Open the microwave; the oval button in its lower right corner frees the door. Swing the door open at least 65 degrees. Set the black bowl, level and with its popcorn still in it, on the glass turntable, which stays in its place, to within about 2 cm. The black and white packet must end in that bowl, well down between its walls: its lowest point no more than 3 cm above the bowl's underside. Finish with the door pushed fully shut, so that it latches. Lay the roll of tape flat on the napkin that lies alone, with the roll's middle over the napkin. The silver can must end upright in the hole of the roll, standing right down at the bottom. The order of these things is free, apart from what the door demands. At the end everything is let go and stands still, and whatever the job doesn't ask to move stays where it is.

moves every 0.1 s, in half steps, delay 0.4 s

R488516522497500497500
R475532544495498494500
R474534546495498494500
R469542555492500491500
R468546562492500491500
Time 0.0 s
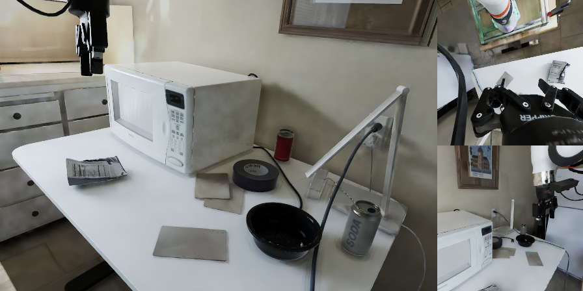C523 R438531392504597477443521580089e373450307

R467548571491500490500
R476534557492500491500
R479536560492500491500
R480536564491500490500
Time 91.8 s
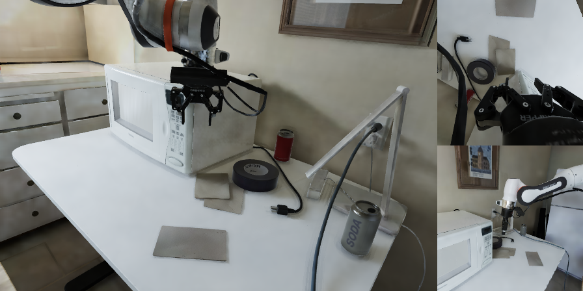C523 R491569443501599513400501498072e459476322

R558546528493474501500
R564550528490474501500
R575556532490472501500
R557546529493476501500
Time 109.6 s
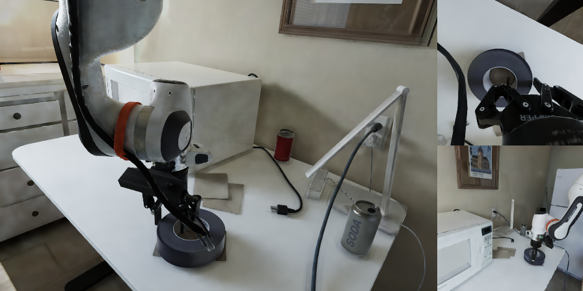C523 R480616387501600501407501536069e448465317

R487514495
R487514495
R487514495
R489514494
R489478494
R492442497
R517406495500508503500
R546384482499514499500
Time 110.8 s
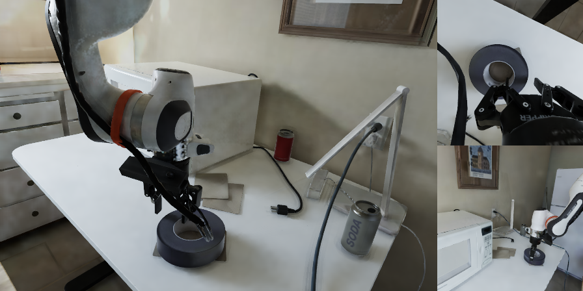C523 R481608390500600504408498539071e444462315

R571476489501520501500
R578476494503522500500
R588474495503526500500
R571478497503522503500
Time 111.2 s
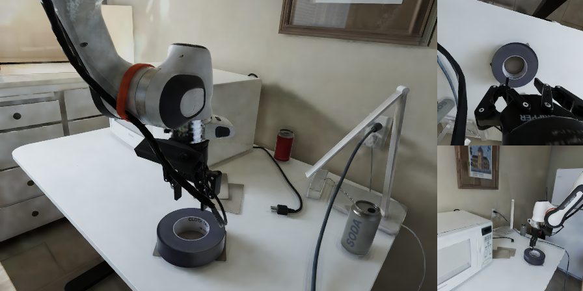C523 R493598387504600505414501551071e437457314

R571480500503524503510
R573482503506526503510
R582482504507530502508
R565486503507524505500
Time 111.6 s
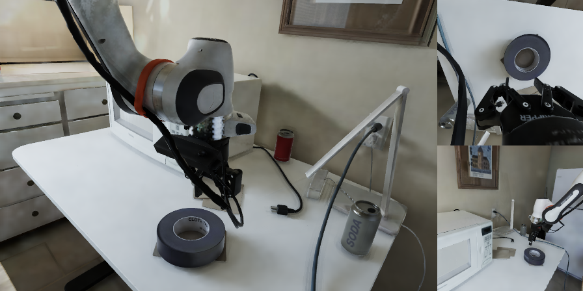C523 R505594386508599507420502560071e438458314

R569488502505526506505
R572488502505528506505
R583486502507530505506
R566490502507524505500
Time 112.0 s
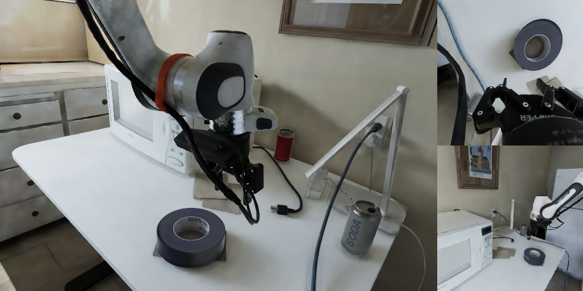C523 R517591386512599508428503569082e440459314

R569492502507526505500
R574492500505528506500
R584490499506530503500
R568496500504524504500e533526513
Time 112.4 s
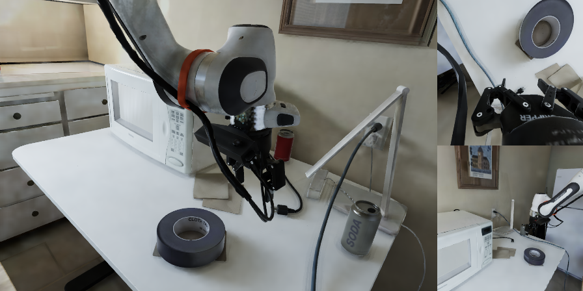C523 R528587386516598509437503578087e443461314

R569496499504526504500
R572498496504528504500
R584494497504532504500
R567500496504526504500
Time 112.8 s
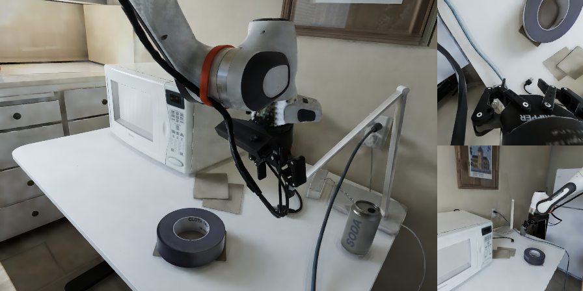C523 R540583386520598509448502585087e446464315

R570502496504526504500
R574502495504526504500
R585500492503530503500
R570506493501524504500
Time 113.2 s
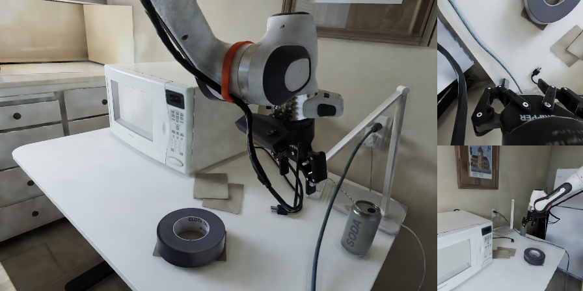C523 R552580386524597508460502591087e450467317

R574510492501526504500
R578512491501528504500
R585512490500528503500
R574518489500524503500
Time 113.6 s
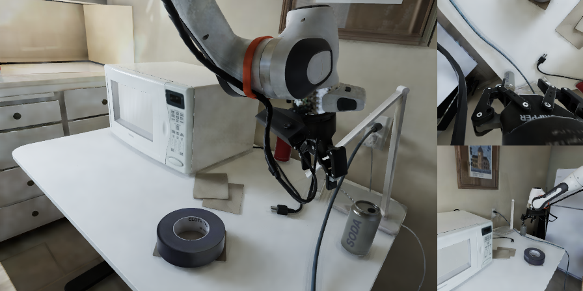C523 R563576386528596507472501596087e454470320

R564534490498518504500
R551550488500516506500
R544558486498512507500
R536558486498510507500
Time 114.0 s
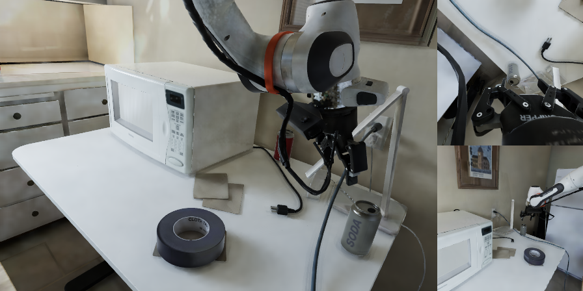C523 R574572386531595505484500599087e458475323

R530554486497508506500
R525550486497508506500
R519546485495508507500
R518544484495508507500
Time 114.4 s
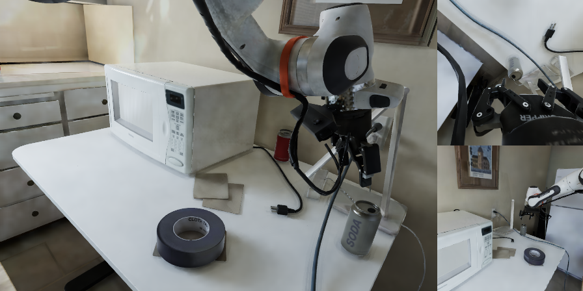C523 R582574386533594504491499600087e462480325

R516544482495506507500
R514544482497506508500
R508544482497504508500
R502542482497504508500
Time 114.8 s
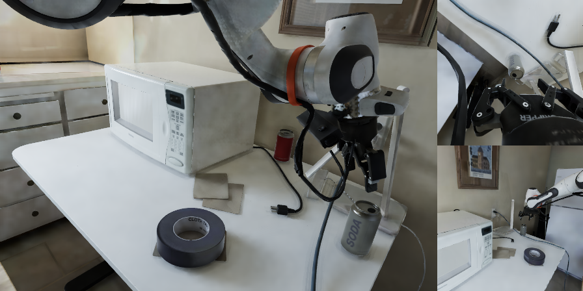C523 R586576387534594504494498600087e465484326

R499538482495504507500
R497536481495504507500
R497536481495502507500
R497536481494502508500
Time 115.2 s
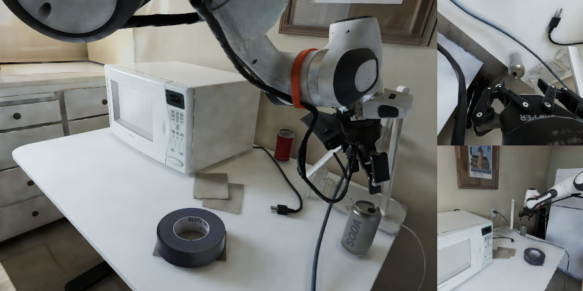C523 R588577387534594504495498600087e466486327

R497536481494502508500
R497536481495502510500
R497536481497502508500
R495536480497502508500
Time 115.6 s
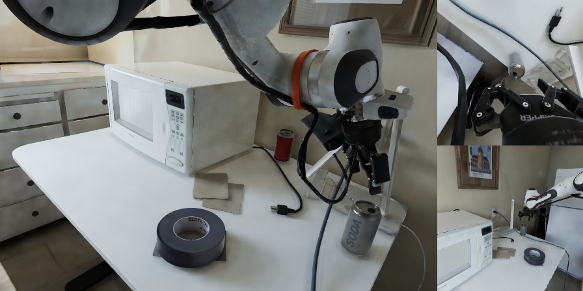C523 R588578387534594503496498600087e466487327

R494536481497502508500
R494536481497502508500
R494538481497502508500
R500500500500500500500
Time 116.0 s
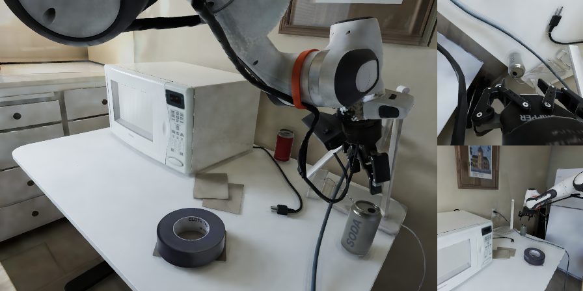C523 R588577387534594503496498600087e466487328

hold
R499504499
R493514490
R491520484
R491524481497502506500
R491524481497502506500
R483546475495502510500
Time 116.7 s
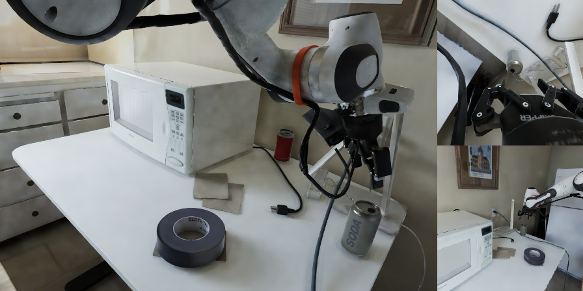C523 R590575389536593504495497600087e466486328

R476566468492504515500
R479596465491504517500
R487620465491504517500
R493612471494502514500
R504610478495502513500
R512598484497502508500
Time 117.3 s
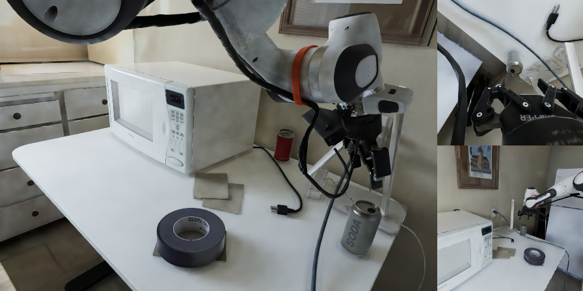C523 R589576388535593504496498600087e466487328

R516588485497502506500
R516582488
R515576489
R513568488
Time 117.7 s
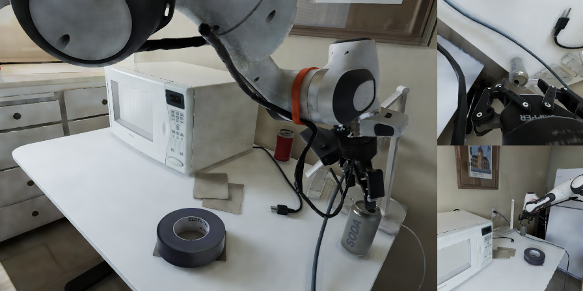C523 R588588386531595501497500600087e469492329

R509562486
R508558485
R506556486
R505556485
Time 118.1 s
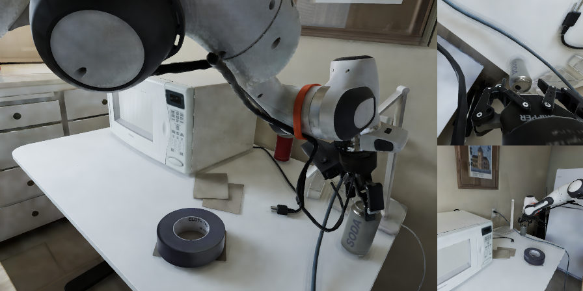C523 R590595386531595501497500600087e471497330

R505556485
R502552485
R502548485
R499544484
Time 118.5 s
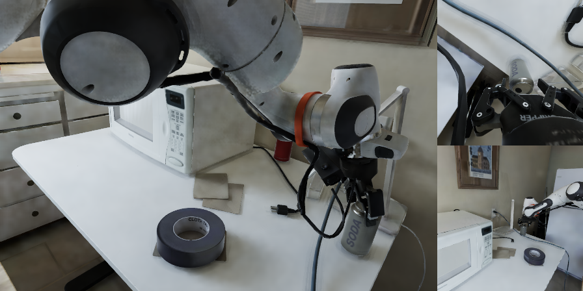C523 R591598386531595501497500600087e472500331

R498540486
R496538484
R496538484
R495540483497498506500
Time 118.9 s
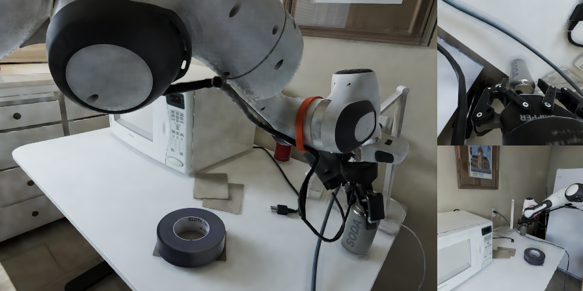C523 R592600386531595501498500600087e473502331

R495540483497498506500
R495540483497498506500
R495540483497498506500
R495540483497498506500
R496536484
R499524490
R499510496
hold
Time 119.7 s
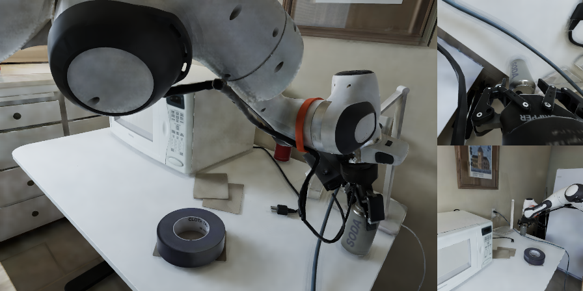C523 R592601386531595501498500600087e473503331

R499492501
R499492501
R499494501
R497494500
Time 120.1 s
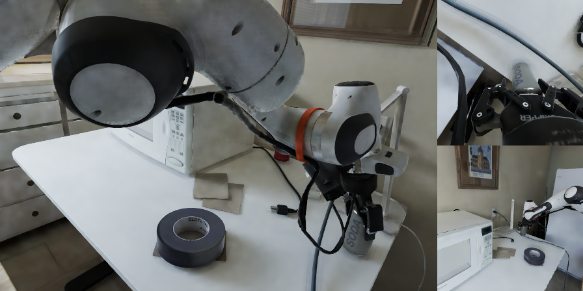C523 R592606384529596500497501600087e474505331

R496496498
R496496498
R496496498
R496496498
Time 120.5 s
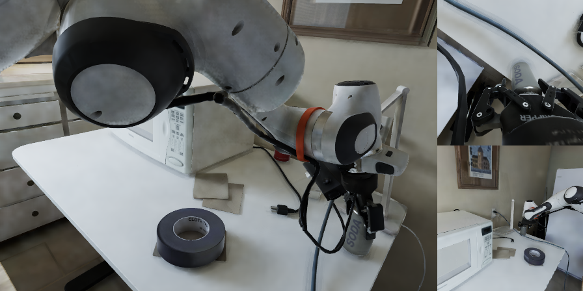C523 R592605384529596500497501600087e474505332

R496496498
R498492504500500500500
R502486509501500499500
R505484512
R505484512
R502488509
R498494504
R496498501
R494500500
R494500500
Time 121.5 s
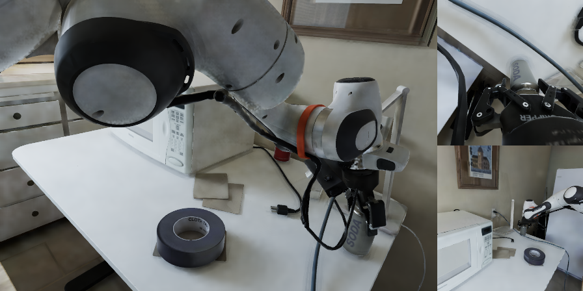C523 R594603386531595501497500600087e474505332

R494500500
R494500500
R494500500
R494500500
R496498501
R496498501
R497498503
R497498503
R497498503501500501460
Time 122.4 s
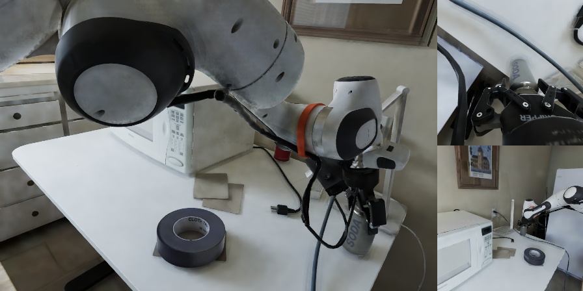C523 R594603386531595500497501600087e474505332

R497498503501500501460
R497496503501500501460
R497496503501500501460
R497496503503500500460
R497498503501500501460
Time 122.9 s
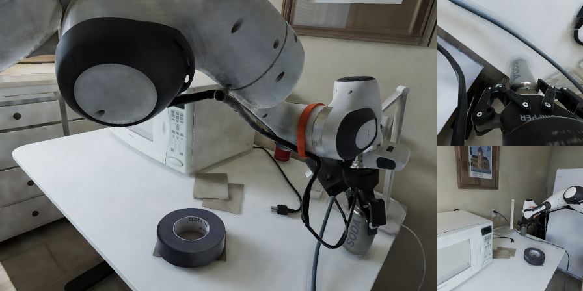C523 R593603386531595500497501600081e474505332

R497498503501500501460
R497498503501500501460
R497498503
R497498503
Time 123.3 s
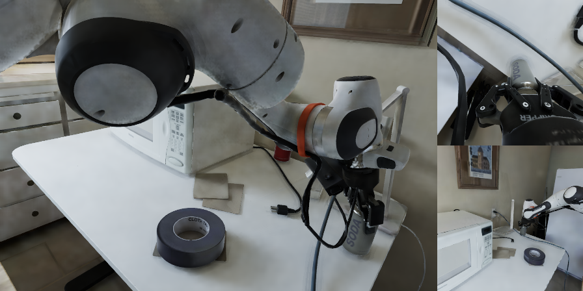C523 R594603386531595500497501600064e474505332

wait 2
R499466501
R499432499
R480392496500506500490
R461364493500512500490
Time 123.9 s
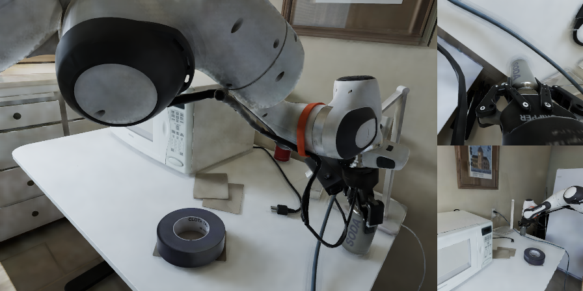C523 R593603386530595500497501600064e473505332

R418370488499526501490
R379388483499538501490
R361424478496542501490
R357450471494542503490
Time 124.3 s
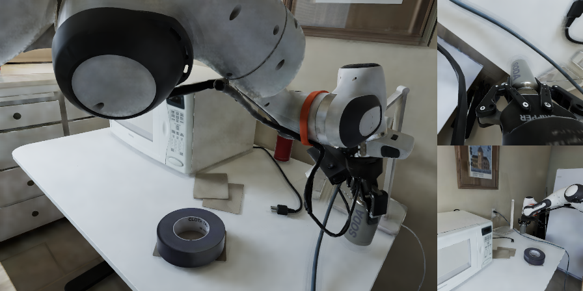C523 R594595387531595502497499600064e472501332

R360466465496542501490
R394480464496534501490
R398482466497534500490
R399484470499534499490
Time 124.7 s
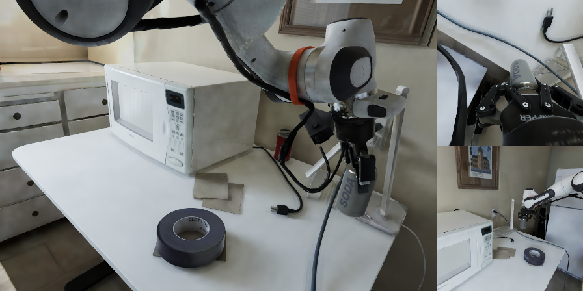C523 R583578389530595498511498599064e465485330

R391482473500538497490e416420512
R410482476499530496490e427432512
R410482476497532494490
R409482478499534493490
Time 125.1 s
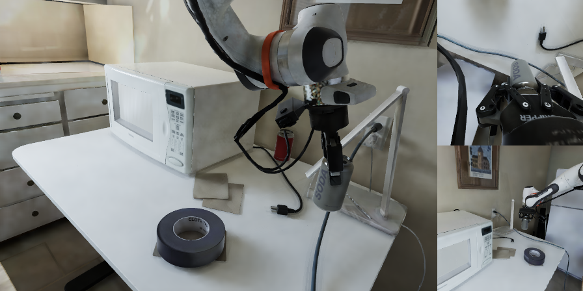C523 R569575387528596492526500597064e456474330

R399486479500538494490
R419488482500532494490
R416486482502532493490
R410488482500534492490
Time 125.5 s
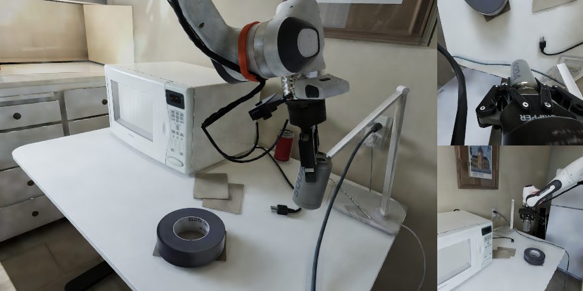C523 R556573386525596487539502592064e449466331

R402490482499538493490
R420488484499530493490
R416490485500530494490
R412492483500534494490
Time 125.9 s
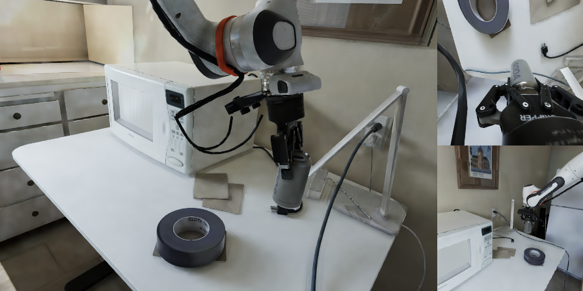C523 R544573385523596484552502585064e441460333

R400494483500538494490
R419492485500530494490
R416496485499532493490
R412500483499534493490
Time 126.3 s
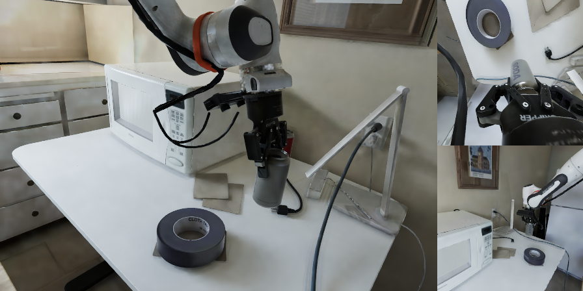C523 R533573385521596480563502577064e434456334

R402508484499538493490
R420504487500530494490
R418508488500530494490
R417512486499532493490
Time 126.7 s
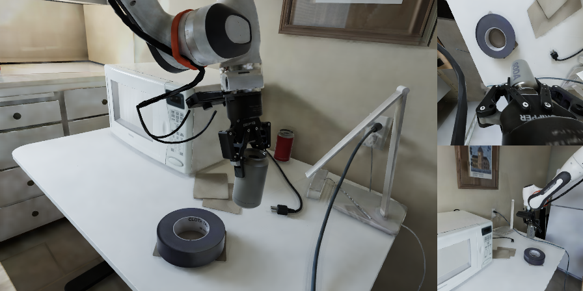C523 R521574384518596478573502568064e427453335

R413516488499534493490
R427512491499528493490
R441516492500524494490
R457518491502520493490
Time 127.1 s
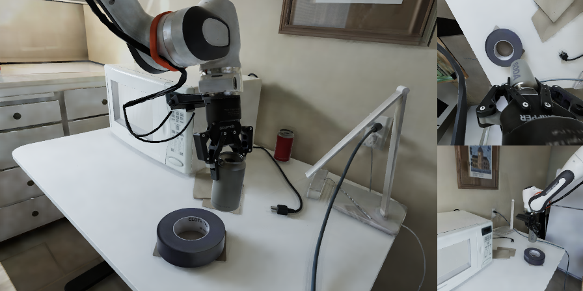C523 R509577383514596475582503557064e421451336

R466522493502518493490
R473522497502514493490
R479520500503512492490
R484518504503510492490
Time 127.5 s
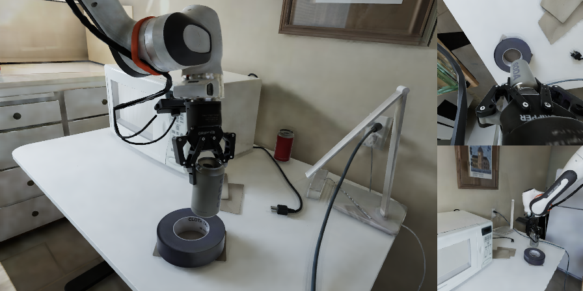C523 R499580382511595472588504547064e417450337

R488516505503508492490
R491516505503508492490
R493516507503508492490
R494516505503508492490
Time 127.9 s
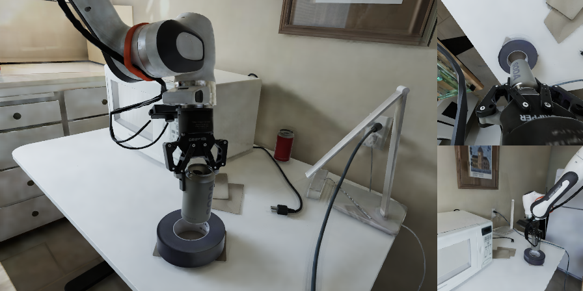C523 R494584381509595471591504542064e417450337

R498514507503506492490
R501510507503504492490
R505508509503502492490
R507506507503502492490
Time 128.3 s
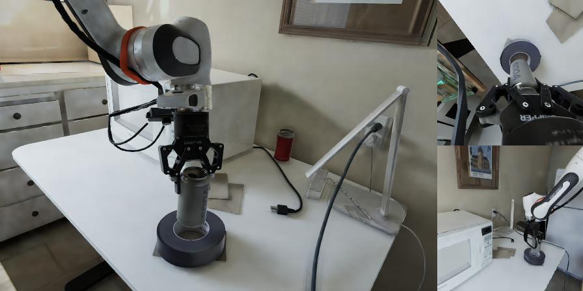C523 R492586381508595470592504539064e417450337

R507506507503502492490
R507506507503502492490
R507506507502502493490
R507504507502502493490
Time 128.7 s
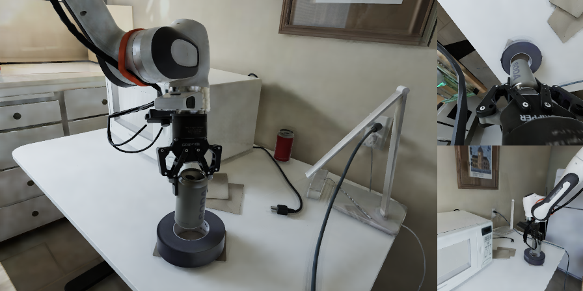C523 R491587381508595471593504538064e417450337

R507504507502502493490
R507504507502502493490
R507504507502502493490
R507504507502502493490
R507504507502500493490
R504504504
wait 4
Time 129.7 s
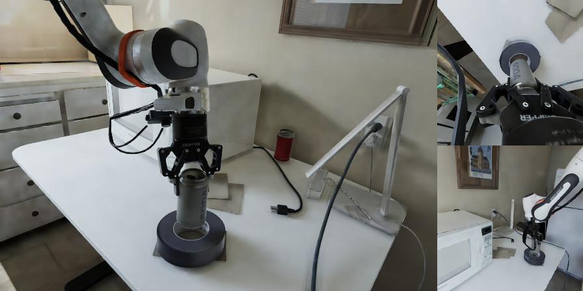C523 R492587381510595471593502537064e417450337

hold
hold
hold
hold
